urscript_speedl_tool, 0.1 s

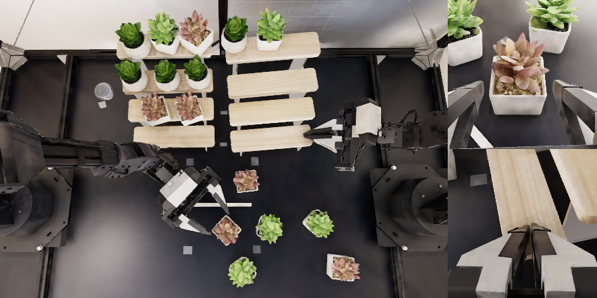R 205 646 172, -86 49 11, 13 1 99, 0. L -18 658 -29, 68 34 -65, -68 -2 -73, 57. Camera 713, 0 98 21, 100 0 0

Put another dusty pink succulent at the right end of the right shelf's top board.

speedl(in_tool([0.000, 0.000, 0.000, 0.00, 0.00, 0.00]), a=5) # right
rq_move(255) # right
speedl(in_tool([-0.039, -0.006, 0.058, 0.00, 0.00, 0.00]), a=5) # left
rq_move(0) # left
